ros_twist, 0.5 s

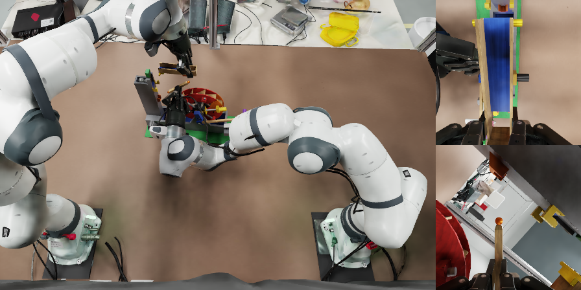R 473 141 251, 100 -1 9, -7 65 76, 9. L 484 88 347, -3 -21 -98, 100 -7 -1, 31. Camera -186 -5 1092, 45 -1 -90, 1 -100 2

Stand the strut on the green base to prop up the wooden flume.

right_twist: {linear: {x: 0.001, y: 0.015, z: -0.025}, angular: {x: 0.01, y: 0.00, z: 0.00}}
right_gripper: {position: 0.000}
left_twist: {linear: {x: -0.004, y: 0.006, z: -0.026}, angular: {x: 0.00, y: 0.00, z: 0.00}}
left_gripper: {position: 0.000}
